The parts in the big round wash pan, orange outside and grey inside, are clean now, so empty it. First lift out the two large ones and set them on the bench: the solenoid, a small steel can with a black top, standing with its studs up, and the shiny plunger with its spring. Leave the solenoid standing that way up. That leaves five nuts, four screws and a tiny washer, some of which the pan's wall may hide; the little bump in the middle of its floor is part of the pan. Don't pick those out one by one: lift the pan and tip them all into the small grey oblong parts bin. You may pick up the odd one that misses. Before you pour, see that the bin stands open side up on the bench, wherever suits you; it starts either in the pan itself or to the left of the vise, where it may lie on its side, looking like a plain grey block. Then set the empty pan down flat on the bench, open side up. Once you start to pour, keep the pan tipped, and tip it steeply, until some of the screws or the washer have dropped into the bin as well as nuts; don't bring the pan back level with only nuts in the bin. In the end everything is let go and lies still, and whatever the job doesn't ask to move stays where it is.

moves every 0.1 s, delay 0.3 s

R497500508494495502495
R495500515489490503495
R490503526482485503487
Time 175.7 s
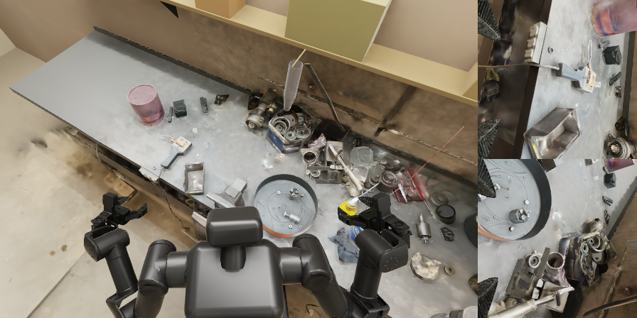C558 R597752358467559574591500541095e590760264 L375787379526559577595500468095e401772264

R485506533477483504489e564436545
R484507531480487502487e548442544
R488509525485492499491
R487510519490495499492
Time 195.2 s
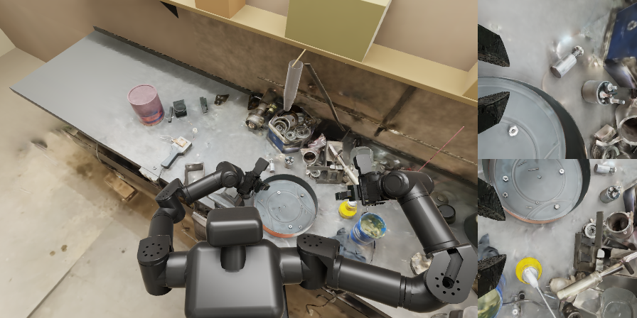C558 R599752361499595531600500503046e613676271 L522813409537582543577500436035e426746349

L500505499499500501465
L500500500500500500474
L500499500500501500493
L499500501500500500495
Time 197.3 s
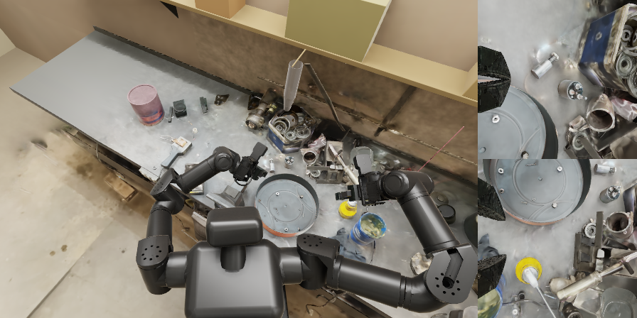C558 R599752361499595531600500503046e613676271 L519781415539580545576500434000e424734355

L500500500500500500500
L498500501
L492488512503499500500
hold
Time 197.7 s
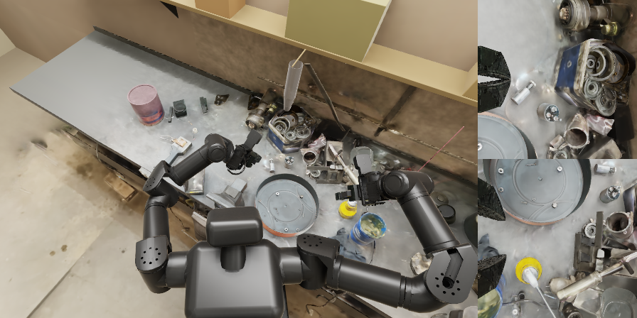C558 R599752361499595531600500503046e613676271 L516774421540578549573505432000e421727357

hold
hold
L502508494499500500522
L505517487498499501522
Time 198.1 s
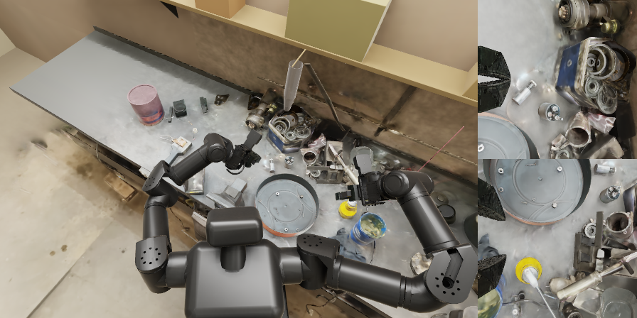C558 R599752361499595531600500503046e613676271 L514771424539577551574507433000e421728357

L509531476495499501522
L513540468494500500511
L512545465493499500509
L513545464493499501506
L511536471495500501506
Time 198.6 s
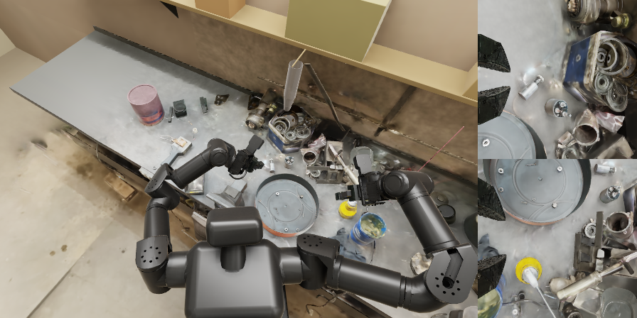C558 R599752361499595531600500503046e613676271 L516781417537579549575505434023e422733355

L509527477496500500500
L504514489e499503498
L502505495e498498501
hold
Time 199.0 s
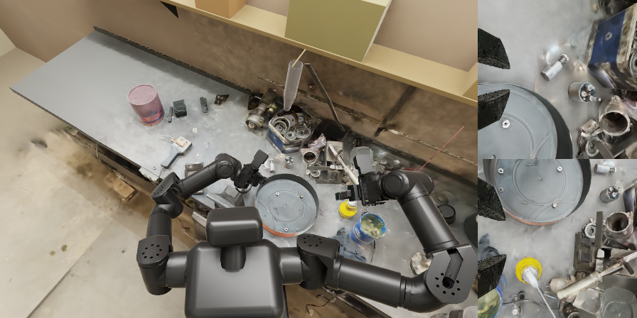C558 R599752361499595531600500503046e613676271 L520794407536582544576501435029e424740352

hold
hold
hold
L502513502
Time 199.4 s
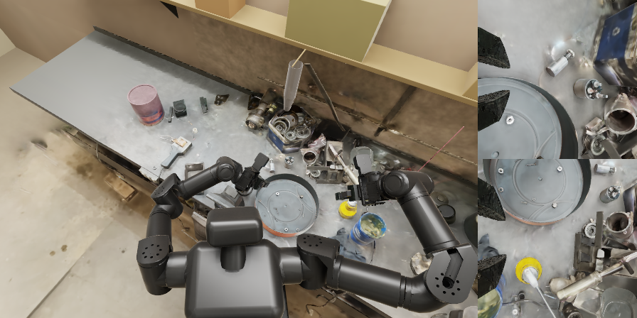C558 R599752361499595531600500503046e613676271 L520796405536583543576500435031e424742351

L504525504
L505536504
L506539504
L505538504
L504535503
L504528502
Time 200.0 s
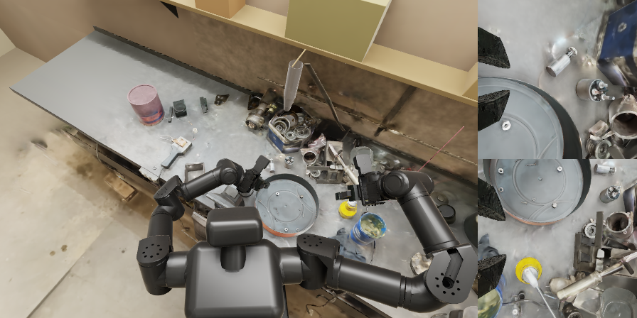C558 R599752361499595531600500503046e613676271 L523807408537582543576501435031e426744351

L503523502
L502513501499500500469
L500506499499500500469
L500502499500500500478
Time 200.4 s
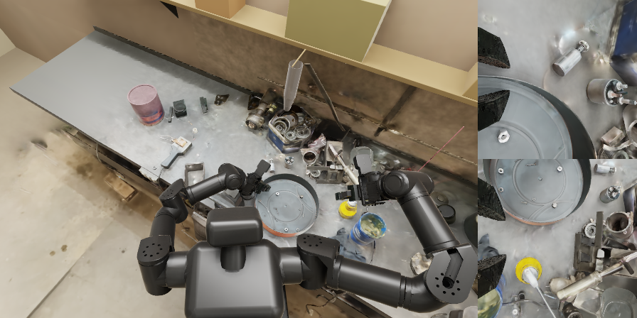C558 R599752361499595531600500503046e613676271 L524818410536583543576500435031e429746349

L499501500500499501495
L500501499500500500495
L500502500500500500495
hold
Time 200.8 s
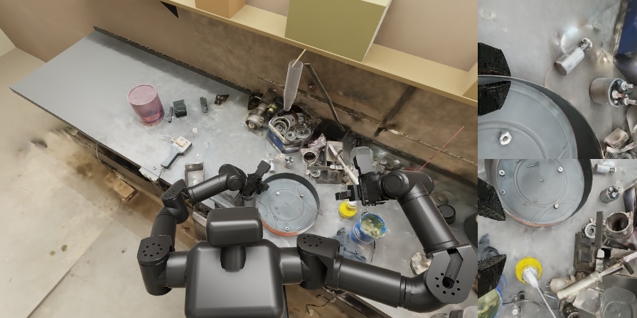C558 R599752361499595531600500503046e613676271 L524819410536583543576500435005e430747349

hold
hold
hold
hold
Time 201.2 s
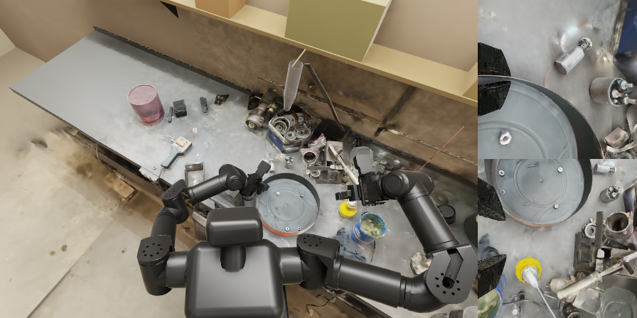C558 R599752361499595531600500503046e613676271 L525819410537583543576500435005e430746349

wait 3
L499494500
L499486500499500499495
L500475500498500497495
L503465502498500496495
L505466503499500496495
L506470504499500496495
L504481503
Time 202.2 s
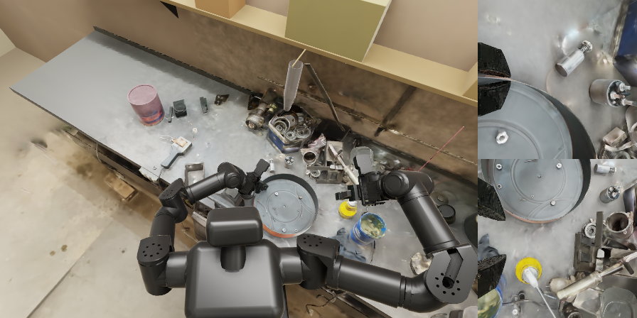C558 R599752361499595531600500503046e613676271 L523814409537584540576497435006e428745350

L504489502
L504493501
L504493500
L504494500
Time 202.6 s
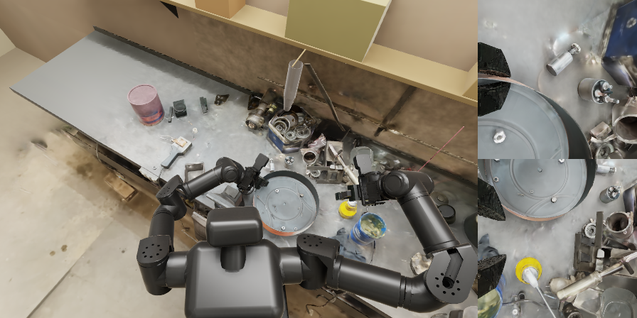C558 R599752361499595531600500503046e613676271 L523808410539584539576495435006e427743351

L505494500
L504495501
L503496500
L502498500
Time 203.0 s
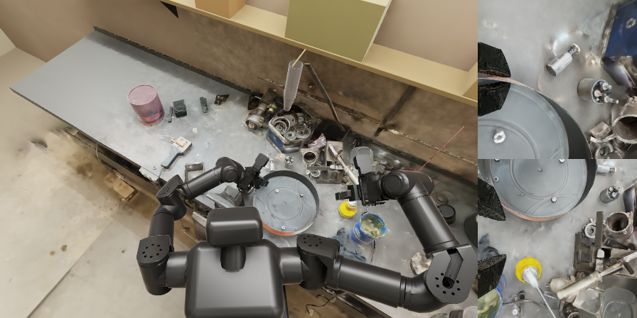C558 R599752361499595531600500503046e613676271 L523807410539583539576495435006e427743351

hold
hold
hold
hold
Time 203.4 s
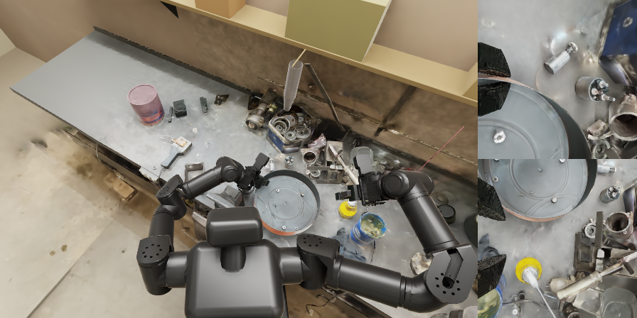C558 R599752361499595531600500503046e613676271 L524806410540583539576494435006e427742352

L500490500
L500480500499500499495
L501464502
L499455504502500499495
L496445515508501501495
L492442522511502503495
L483444534514502503495
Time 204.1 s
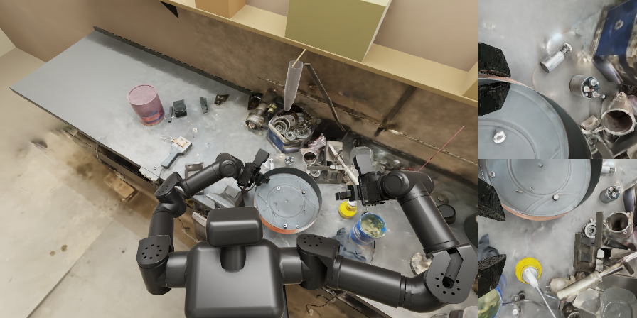C558 R599752361499595531600500503046e613676271 L524797409540583538576493435006e427739353

L477448540515502503495
L469455545514502504495
L468457546513503504495
L463460547513502504495
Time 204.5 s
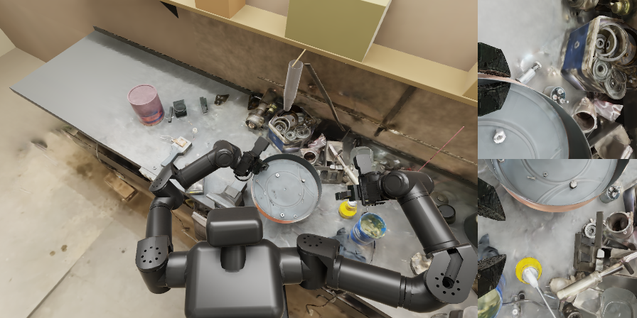C558 R599752361499595531600500503046e613676271 L521775419540577549574505433006e425729357

L460463547513502504495
L458467544513502504495
L458467544513502503495
L454469543513503503495
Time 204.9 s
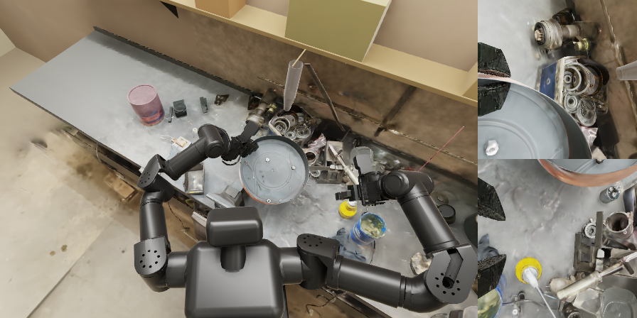C558 R599752361499595531600500503046e613676271 L506757440539568562570523432006e416717358

L451471541513503503495
L447473539514502503495
L445474536514502503495
L442477532514503503495
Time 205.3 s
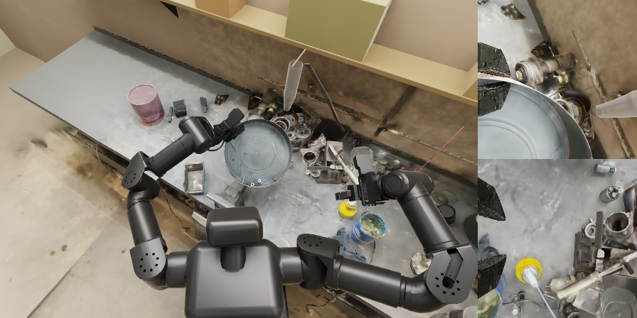C558 R599752361499595531600500503046e613676271 L492745455541558570565535433006e406710356

L438479529515503502495e469511482
L433483523515502502495e467518478
L432488517515503501495
L432490507517503501495
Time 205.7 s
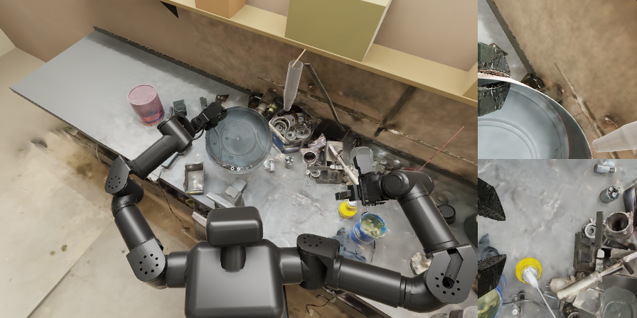C558 R599752361499595531600500503046e613676271 L469731470545541579559553439006e392709349

L428493501517502501495
L437501492515502500495
L444502488514501500495e480521473
L459504488511501500495e487518479
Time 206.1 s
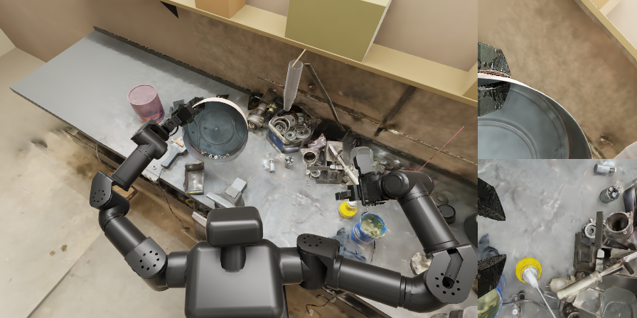C558 R599752361499595531600500503046e613676271 L444725473551521584554568450006e380716339

L468505490508500499495
L482503495505500500495
L490502499
L496499501
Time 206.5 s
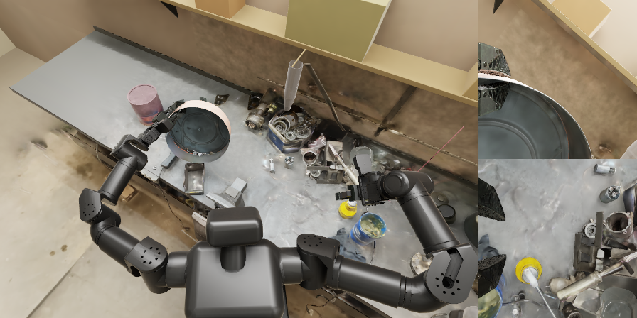C558 R599752361499595531600500503046e613676271 L428725468554506584553575461006e374721330

L497499501
L497499501
L497499501
L497499501
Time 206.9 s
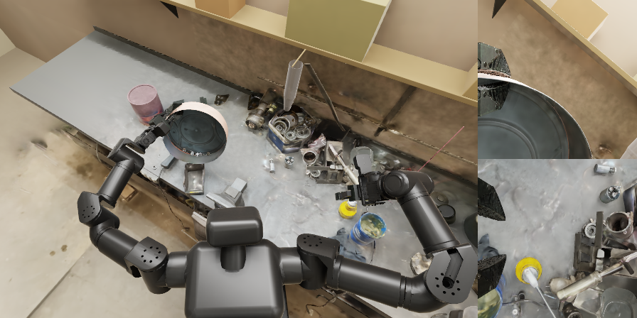C558 R599752361499595531600500503046e613676271 L427725468554505584553576462006e373722329

L498500500
hold
hold
hold
hold
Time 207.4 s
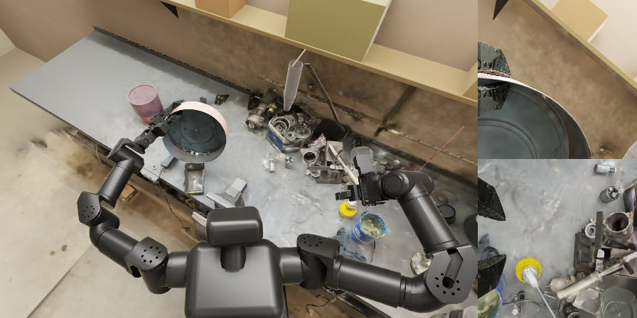C558 R599752361499595531600500503046e613676271 L426725468553505584553576462006e373722329

L489501490505500500495
L478502479511501499495
L477506465515501499495
L483508456517500499495
L493507454516501499495
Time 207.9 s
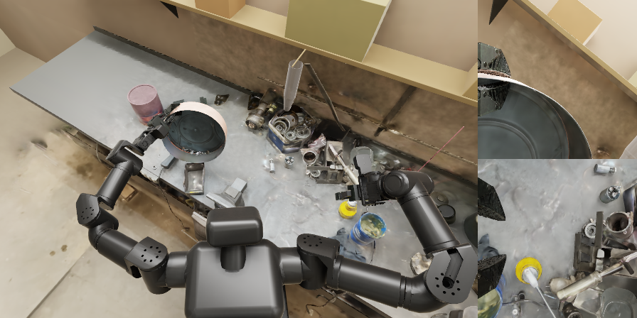C558 R599752361499595531600500503046e613676271 L423723463555496584553579469006e371723325

L498507456515501500495
L499505462512500500495
L499504467510500499495e494505482
L500502473509500499495e496505486
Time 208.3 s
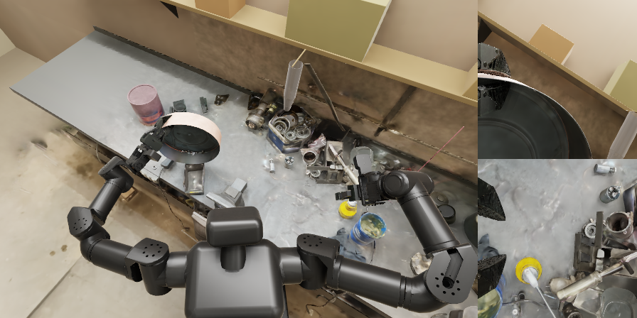C558 R599752361499595531600500503046e613676271 L418723445555473579554584491006e366725315

L498502477507500499495
L498501478507500499495
L498501478508500499495
L499503478508500499495
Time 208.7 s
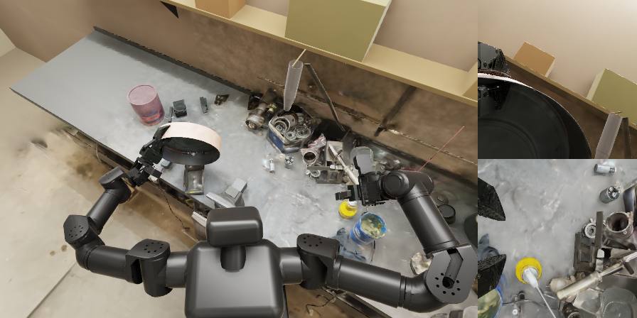C558 R599752361499595531600500503046e613676271 L418723433554462575555584503006e363726309

L498503479507500500495
L499504479507500500495
L498503478508500499495
L499505479507500499495
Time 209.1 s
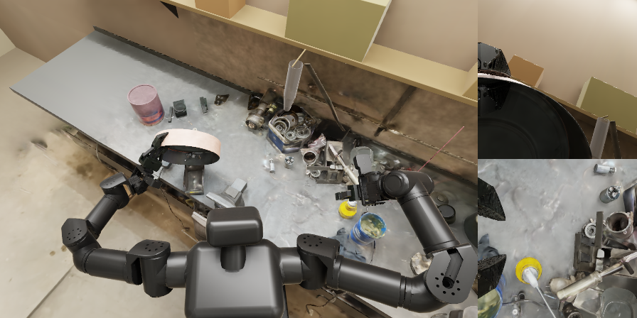C558 R599752361499595531600500503046e613676271 L417724424554453570555582513006e362726306

L499506479507500500495
L498507480507499500495
L498508480507499499495
L499507489504500500495
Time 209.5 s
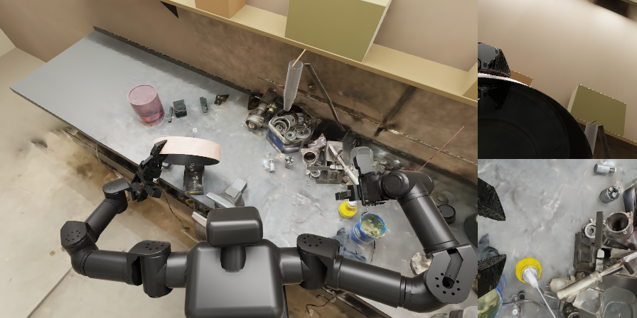C558 R599752361499595531600500503046e613676271 L417724415554444563556580522006e362726304

L500506498
L499503501
hold
hold
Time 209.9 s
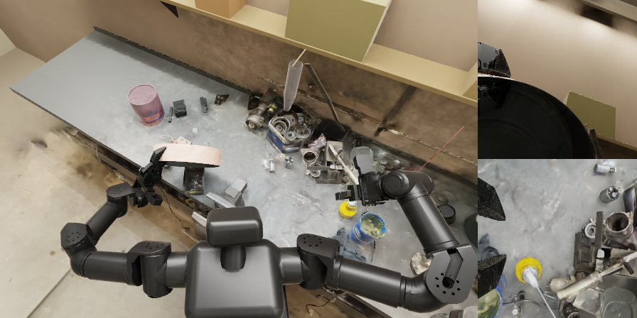C558 R599752361499595531600500503046e613676271 L416726410554440559556578528006e362726303

hold
hold
hold
hold
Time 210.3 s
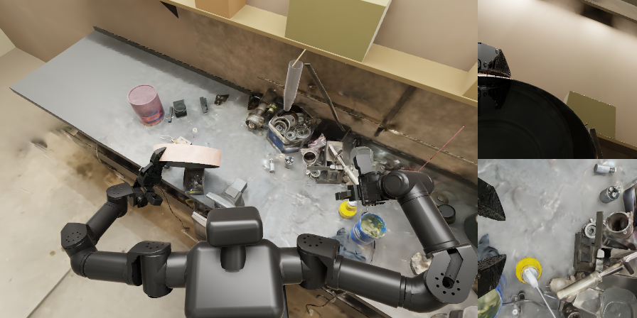C558 R599752361499595531600500503046e613676271 L416726410554440559556578528006e362726303

hold
L501497513495500500495
L501494527490500500495
L502490542485500500495
L503489553481500501495
L503490558480500501495
L502492561479500501495
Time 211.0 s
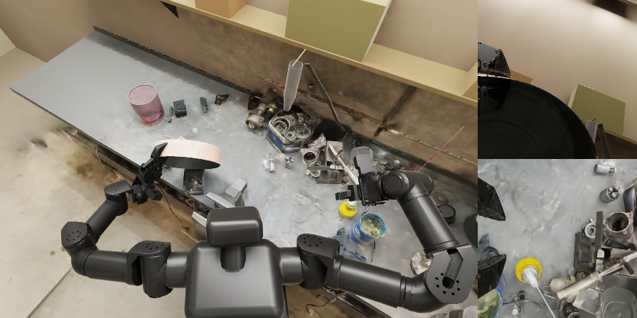C558 R599752361499595531600500503046e613676271 L417727421554451569555582515006e363726306

L504495564478500501495
L505494566477500501495e518507534
L511495563477496500495e520505536
L514494560478492498495
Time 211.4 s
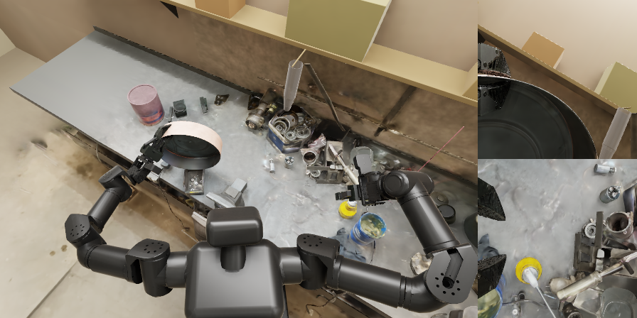C558 R599752361499595531600500503046e613676271 L418728447555479581554583486006e366727315

L523499549479491498495
L526500542482489498495
L527508533482487498495
L529512528481485496495
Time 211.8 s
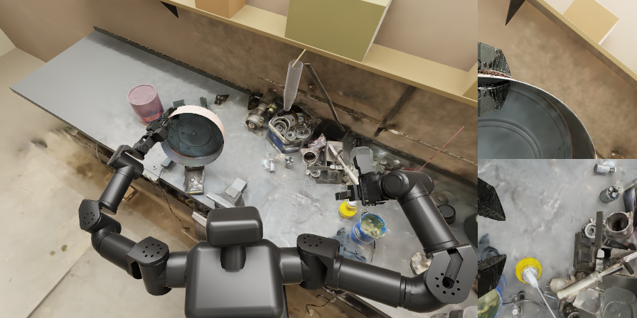C558 R599752361499595531600500503046e613676271 L422732472545510589558573463006e375727329

L529518520481483494495
L527522515481481493495e553496538
L524529505481480491495e556500532
L524531498482479489495
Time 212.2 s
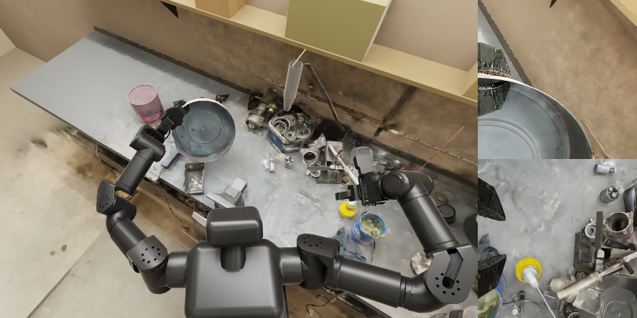C558 R599752361499595531600500503046e613676271 L430741484523535591571557459006e390724344

L523538487482479487495
L523542480482478485495
L524551473483480482495
L526558467483482480495
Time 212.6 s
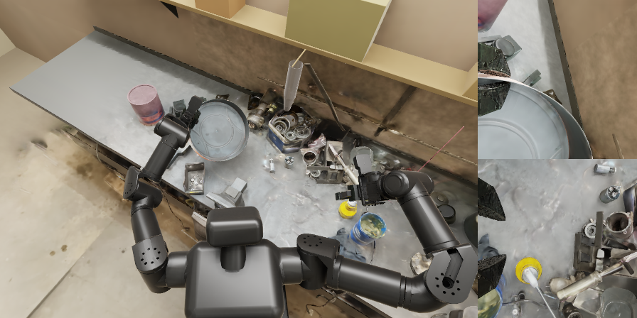C558 R599752361499595531600500503046e613676271 L438756482501558581589537472006e410725354

L522563466484484480495
L520565467485486479495
L513565476489491483495
L507563485493495488495
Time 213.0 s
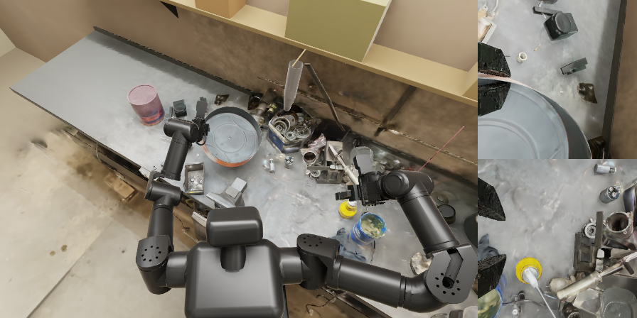C558 R599752361499595531600500503046e613676271 L446778470496576565599510494006e424732356

L502559492497498494495e493517491
L500556496e495512493
L499546498
L501535498
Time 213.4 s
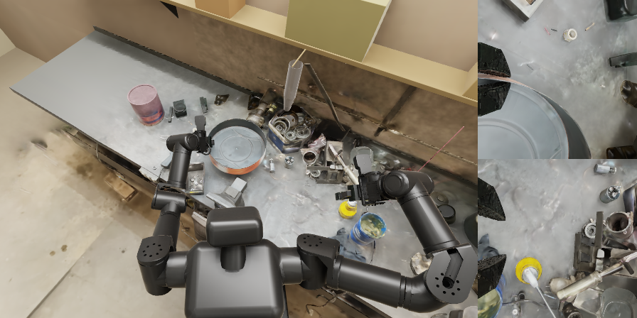C558 R599752361499595531600500503046e613676271 L450802463505582556600492503006e427740352

L503520501
L503514500
L503507501
L502503501
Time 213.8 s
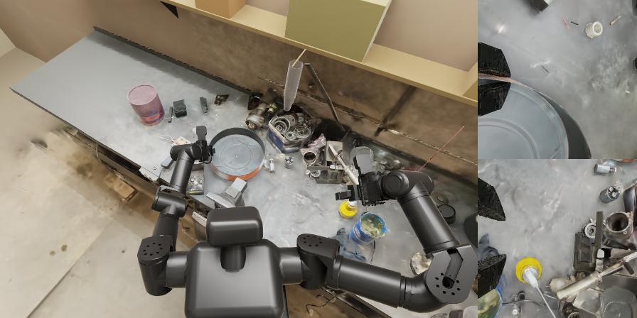C558 R599752361499595531600500503046e613676271 L449818462504583556600493503006e427743351

L502501500
L502501500
L502502500
L502502500
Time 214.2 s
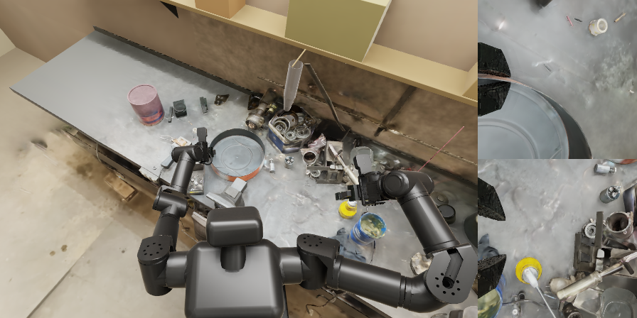C558 R599752361499595531600500503046e613676271 L449819463505583556600492503006e427743351

L501501499
hold
hold
hold
hold
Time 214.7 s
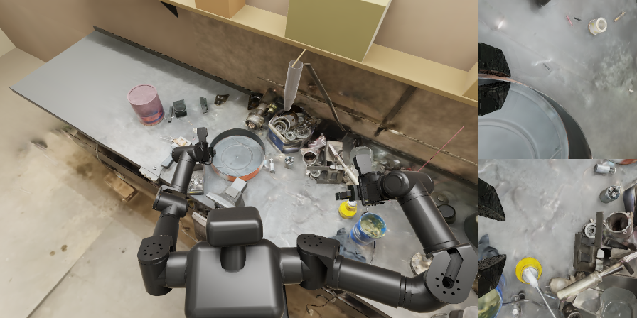C558 R599752361499595531600500503046e613676271 L449819463505583556600492503006e427743351

L500501499500500500526
L500501499500500500526
L499501500500500500521
L499500501500500500509
hold
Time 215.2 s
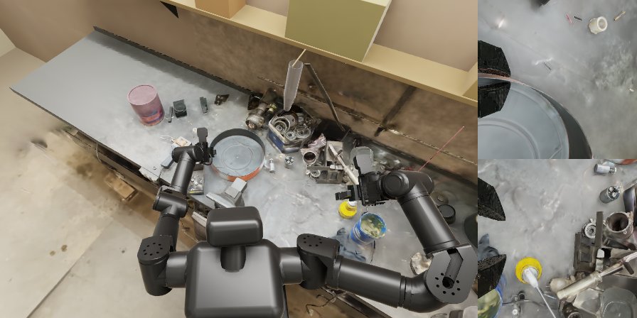C558 R599752361499595531600500503046e613676271 L450819463505583556600492503023e427743351

L499498502
hold
hold
L499486493
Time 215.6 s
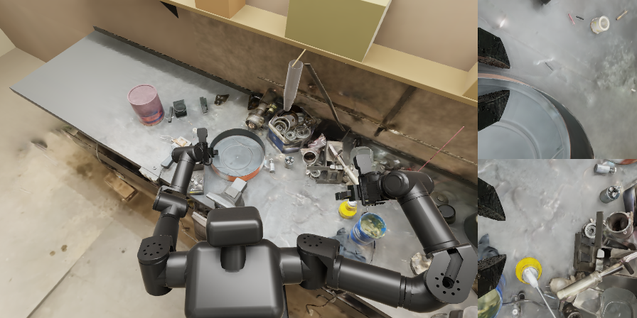C558 R599752361499595531600500503046e613676271 L450819463506583556600492503031e427744350

L499473485
L496457477501500499505
L494448470501500498505
L480460478503501495540
L468477487504501493540e460507484
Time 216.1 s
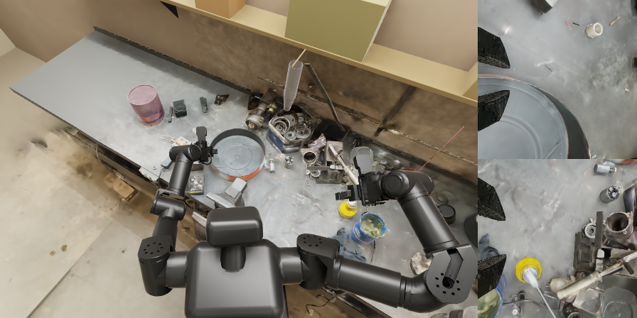C558 R599752361499595531600500503046e613676271 L449809457504583556600493503032e422748347

L466484472501500498540e465511480
L475481457499499503526
L492480455499500501517
L493482459499499501509e498516483
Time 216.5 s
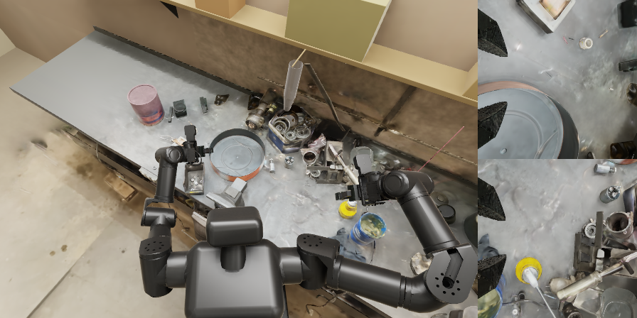C558 R599752361499595531600500503046e613676271 L438795447509581558599488502072e414754340

L495484464499499501500e488510484
L494488467498499503500
L498495481
L497502493
